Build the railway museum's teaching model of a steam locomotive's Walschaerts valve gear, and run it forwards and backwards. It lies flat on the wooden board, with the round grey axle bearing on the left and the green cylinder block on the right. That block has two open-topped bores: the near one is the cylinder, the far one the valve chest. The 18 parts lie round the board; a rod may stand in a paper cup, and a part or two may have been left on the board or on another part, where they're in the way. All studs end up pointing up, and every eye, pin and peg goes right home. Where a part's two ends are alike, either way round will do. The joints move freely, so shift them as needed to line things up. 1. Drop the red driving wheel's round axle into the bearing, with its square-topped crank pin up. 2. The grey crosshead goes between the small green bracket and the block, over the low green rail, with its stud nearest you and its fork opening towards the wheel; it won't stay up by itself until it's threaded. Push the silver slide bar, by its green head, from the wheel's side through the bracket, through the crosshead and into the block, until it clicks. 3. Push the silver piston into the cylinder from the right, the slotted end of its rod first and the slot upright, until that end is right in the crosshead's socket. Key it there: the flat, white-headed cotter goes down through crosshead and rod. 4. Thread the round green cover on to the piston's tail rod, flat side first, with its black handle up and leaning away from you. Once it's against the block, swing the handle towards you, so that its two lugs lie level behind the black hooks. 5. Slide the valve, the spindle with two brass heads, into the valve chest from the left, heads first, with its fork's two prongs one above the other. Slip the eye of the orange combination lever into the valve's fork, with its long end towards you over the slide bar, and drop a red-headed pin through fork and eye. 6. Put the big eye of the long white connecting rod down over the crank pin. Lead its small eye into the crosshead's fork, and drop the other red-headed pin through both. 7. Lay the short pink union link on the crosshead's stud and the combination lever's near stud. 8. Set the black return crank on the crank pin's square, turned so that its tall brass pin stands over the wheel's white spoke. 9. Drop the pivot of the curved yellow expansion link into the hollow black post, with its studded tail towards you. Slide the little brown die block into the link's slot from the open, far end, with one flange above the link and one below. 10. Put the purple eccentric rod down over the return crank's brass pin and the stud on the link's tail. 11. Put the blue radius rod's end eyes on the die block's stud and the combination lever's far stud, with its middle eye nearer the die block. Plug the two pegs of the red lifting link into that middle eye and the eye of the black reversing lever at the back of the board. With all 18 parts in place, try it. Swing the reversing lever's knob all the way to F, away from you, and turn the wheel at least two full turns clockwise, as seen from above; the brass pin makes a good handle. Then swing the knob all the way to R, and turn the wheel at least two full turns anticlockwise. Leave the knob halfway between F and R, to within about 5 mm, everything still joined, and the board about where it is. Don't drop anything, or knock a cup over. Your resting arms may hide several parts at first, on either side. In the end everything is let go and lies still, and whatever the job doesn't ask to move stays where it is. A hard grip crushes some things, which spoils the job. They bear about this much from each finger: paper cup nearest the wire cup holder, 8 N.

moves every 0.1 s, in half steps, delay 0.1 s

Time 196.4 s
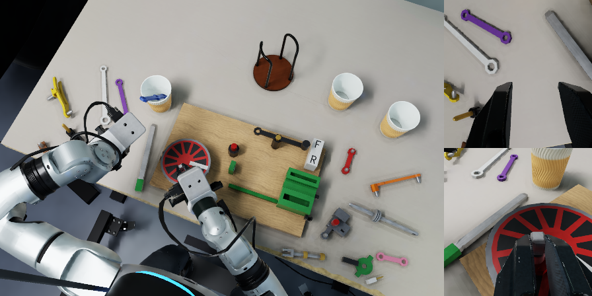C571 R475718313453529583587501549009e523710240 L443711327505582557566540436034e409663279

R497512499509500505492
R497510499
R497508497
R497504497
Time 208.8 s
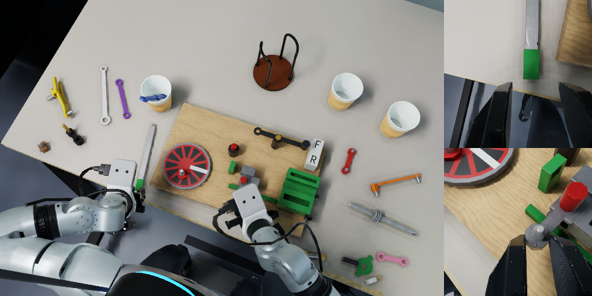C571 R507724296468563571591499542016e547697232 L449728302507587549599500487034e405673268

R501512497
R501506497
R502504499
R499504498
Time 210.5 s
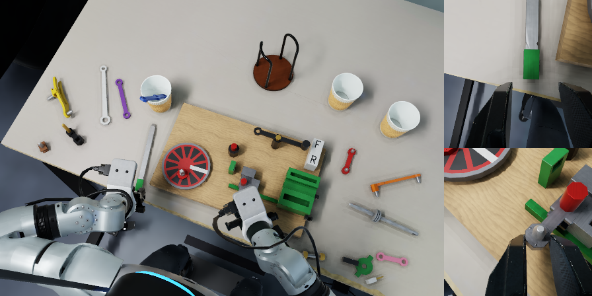C571 R508726296468562572591500541016e546697230 L449728302507587549599500487034e405674268

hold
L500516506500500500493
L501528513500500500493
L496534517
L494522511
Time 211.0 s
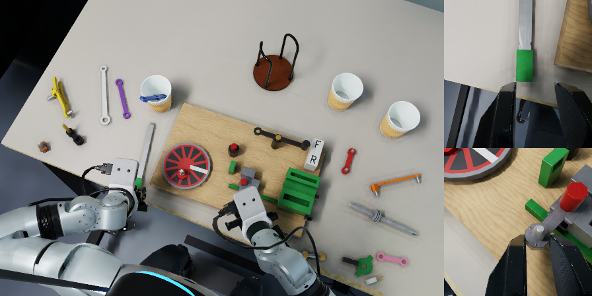C571 R508726296468562572591500541016e546697230 L449732304508587549599499487027e406676268

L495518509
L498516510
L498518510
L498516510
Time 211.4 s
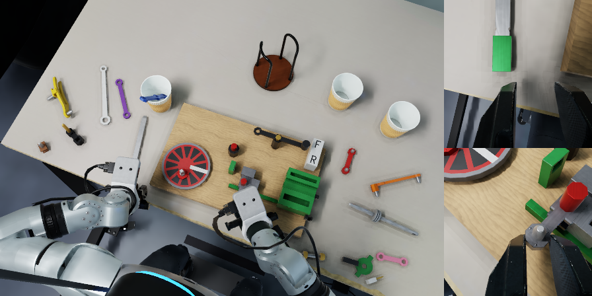C571 R507726296468562572591500541016e546697230 L449735305508587548599499487027e406679268

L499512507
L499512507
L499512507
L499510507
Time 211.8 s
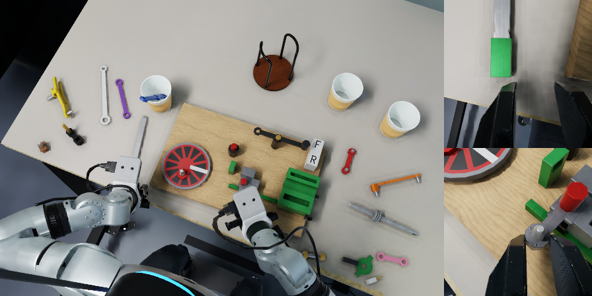C571 R507726296468562572591500541016e546697230 L449737306507587548599499487027e407681268

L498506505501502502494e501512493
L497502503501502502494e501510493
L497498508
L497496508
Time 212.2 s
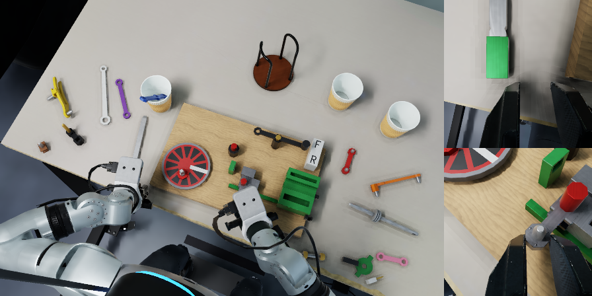C571 R507726296468562572591500541016e546697230 L450738306508588548599499486022e407682268

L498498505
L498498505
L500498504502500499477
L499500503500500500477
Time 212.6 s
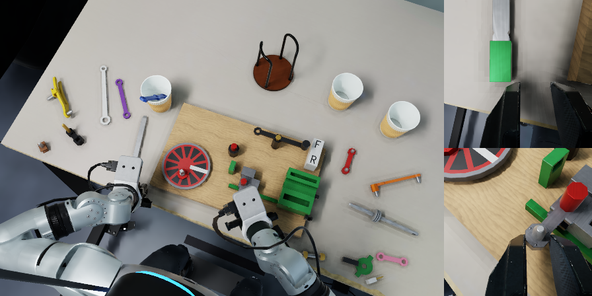C571 R507726296468562572591500541016e546697230 L449738307507587549599500486009e407682268

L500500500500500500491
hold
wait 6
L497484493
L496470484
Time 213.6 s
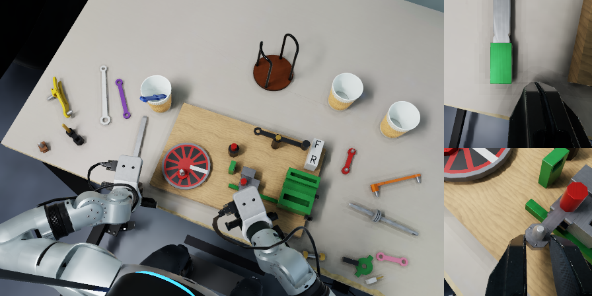C571 R507726296468562572591500541016e546697230 L449737307507587549599500485000e407680268

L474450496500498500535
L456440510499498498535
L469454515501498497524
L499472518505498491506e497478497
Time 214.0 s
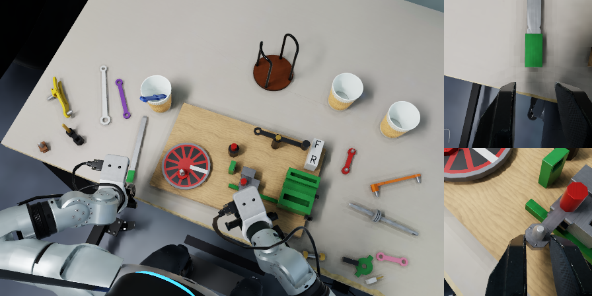C571 R507726296468562572591500541016e546697230 L441730305504588547599503486033e404671267

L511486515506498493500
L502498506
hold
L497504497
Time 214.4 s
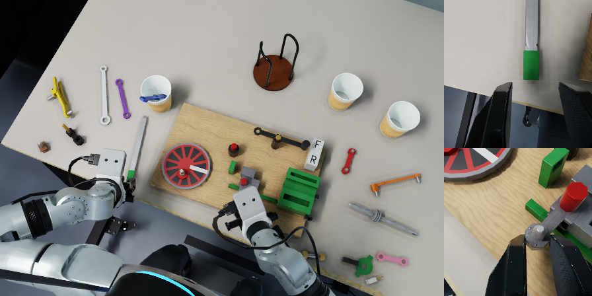C571 R507726296468562572591500541015e546697230 L443727307507586550599500486034e403669266

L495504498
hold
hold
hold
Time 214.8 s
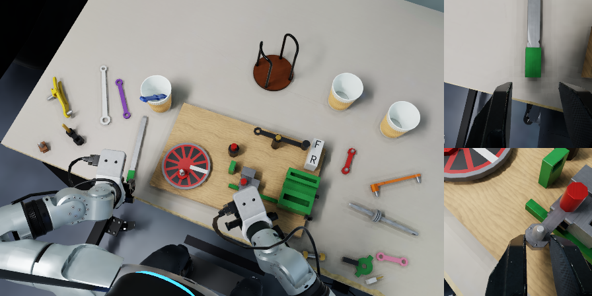C571 R507726296468562572591500541015e546697230 L443728307506587549599500487034e404669267

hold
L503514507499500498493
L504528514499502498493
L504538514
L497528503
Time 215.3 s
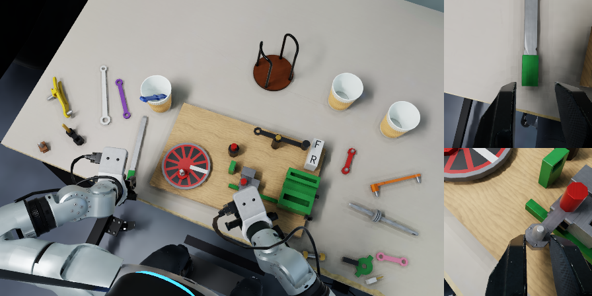C571 R507726296468562572591500541015e546697230 L444731310508587549599498487028e404672267

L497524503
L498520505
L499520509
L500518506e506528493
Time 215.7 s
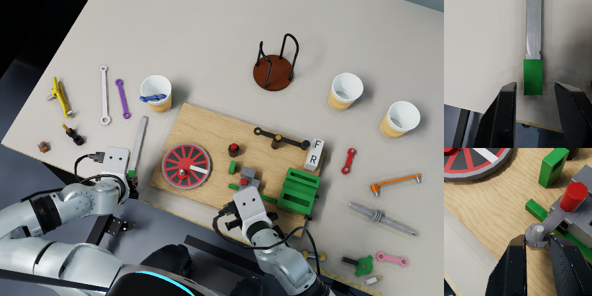C571 R507726296468562572591500541015e546697230 L444735311508587548599499487028e405676268

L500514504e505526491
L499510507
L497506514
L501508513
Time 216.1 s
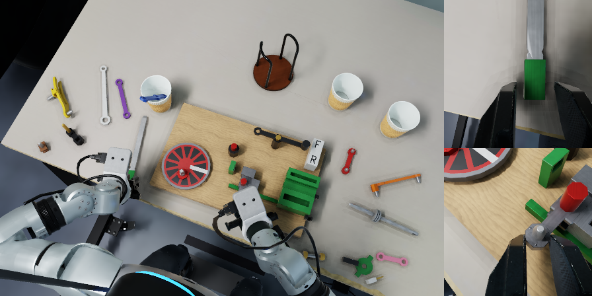C571 R507726296468562572591500541015e546697230 L444737312507587548599499487028e406679267

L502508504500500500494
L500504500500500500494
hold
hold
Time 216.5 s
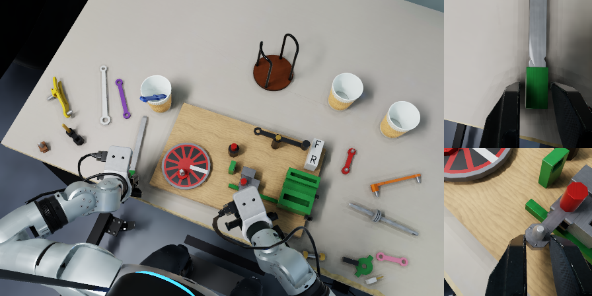C571 R507726296468562572591500541015e546697230 L444738312507587548599499487022e406680268

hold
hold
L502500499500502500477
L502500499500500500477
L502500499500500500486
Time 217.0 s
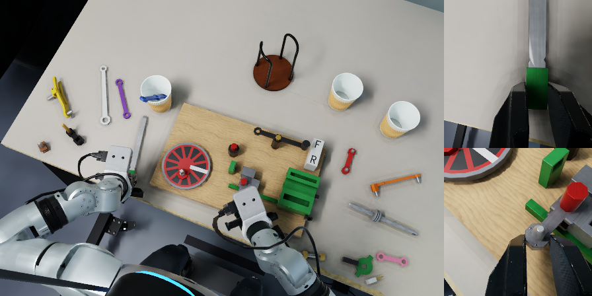C571 R507726296468562572591500541015e546697230 L444738312507587548599499487015e406679268

L502500499500500500486
L502500499500502500485
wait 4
R499500498 L504480498504502498490
R501500497499500498490 L506460500506504500490
L519452494524512494490
L533454491537518489490
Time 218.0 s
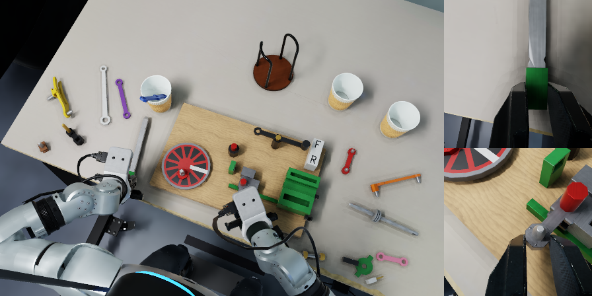C571 R507726296468563571591500541015e546697230 L445734309511585552598499481015e405678264

L544456490548530486490
L549448499555538486490
L543448510542548491490
L539448521529556497490
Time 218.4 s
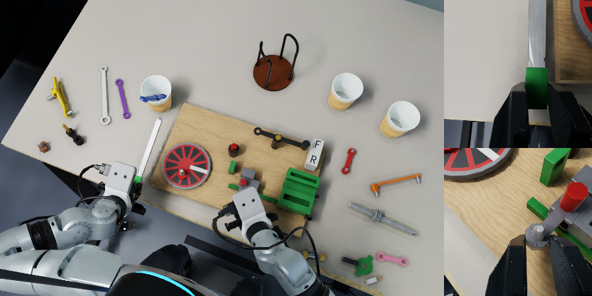C571 R507726296468563571591499541015e546697230 L451729307527571565592500462015e403674260

L531456533513558505490
L522466536503558507490
L516480539498556512490
L512486540496556510490
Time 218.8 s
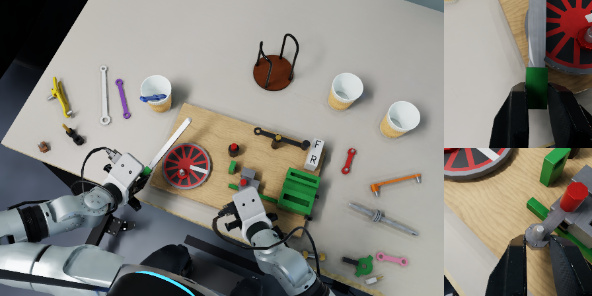C571 R507726296469563571591499541015e546697230 L457722313549571550567506426015e404665268

L512492540495556513490
L506500536494554516490
L502508530490554517490
L495518524489554520490
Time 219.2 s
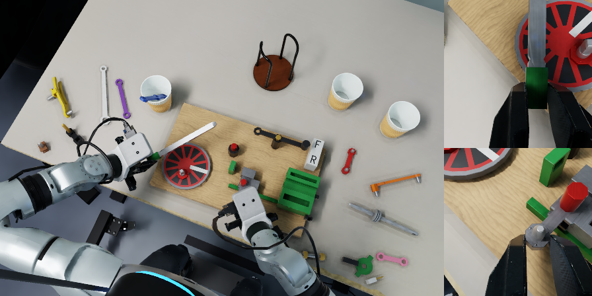C571 R507726296469563571591499541015e546697230 L462719319559574532539508408015e407663275

L490524522488556522490
L489522526490556524490
L491524530490556524490
L493524531491556521490
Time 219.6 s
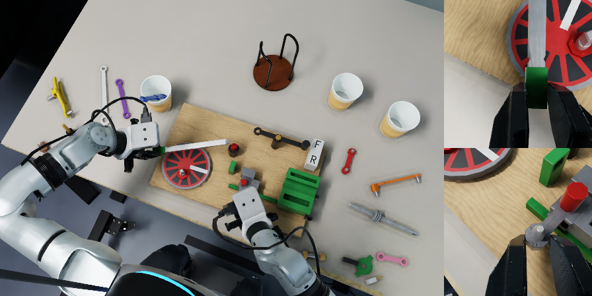C571 R507726296469563571591499541015e546697230 L464722323559581505502505400015e413671283

L494532533493558520490
L492536534495558519490
L488526522497536514490
L483512511500514511490
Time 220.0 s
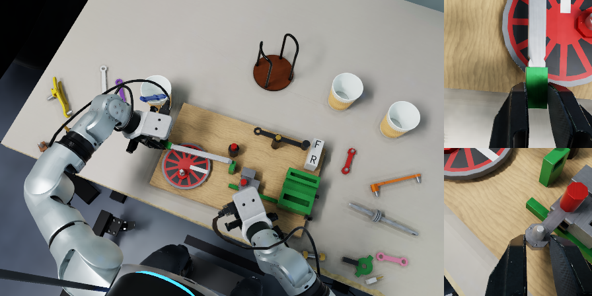C571 R507726296469563571591499541015e546697230 L465727328549586483469499405015e423677292

L487500505
L500492506
L503490507
L504490509
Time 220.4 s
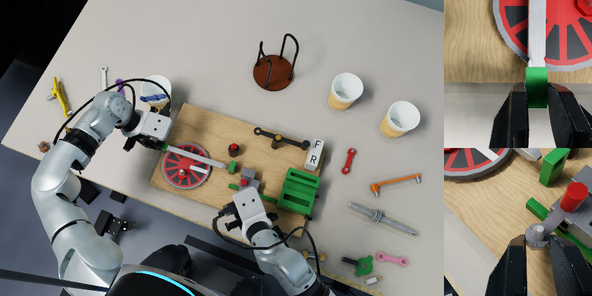C571 R507726296469563571591499541015e546697230 L463729327545587482468497405015e425678293

L506490508
L503494507
L502496504
L503496501
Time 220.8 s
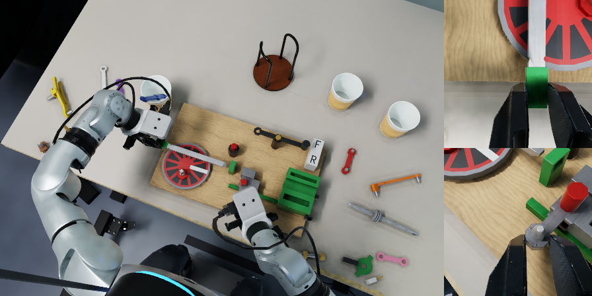C571 R507726296469563571591499541015e546697230 L463728328546587483468499405015e425677293

L504496500
hold
hold
hold
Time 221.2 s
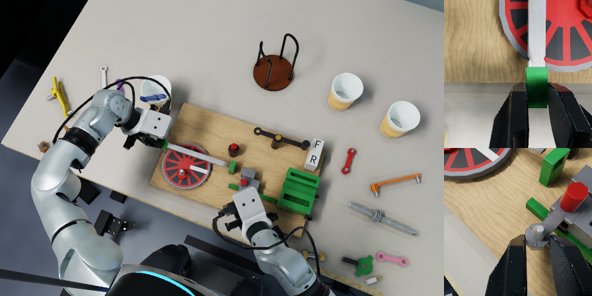C571 R507726296469563571591499541015e546697230 L463727328546587483468499405015e425677293

hold
L502502499502502506490
L504504498505502511490
L501506497505502511490
L497508497501500508490
L496506500
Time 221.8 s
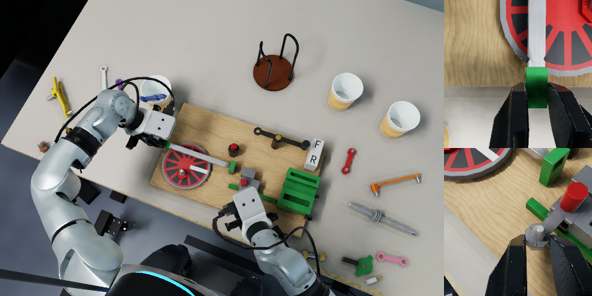C571 R507726296469563571591499541015e546697230 L464727328543589485468499405015e425677293

L496506500
L496506500
L496506500
L497504499
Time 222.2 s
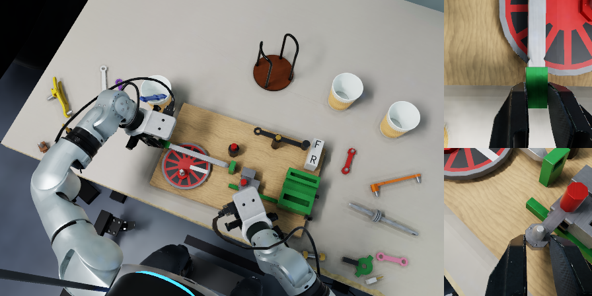C571 R507726296469563571591499541015e546697230 L464728328542589485468499405015e425677293

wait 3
L502502499
L506502498
L507502497
L509500496
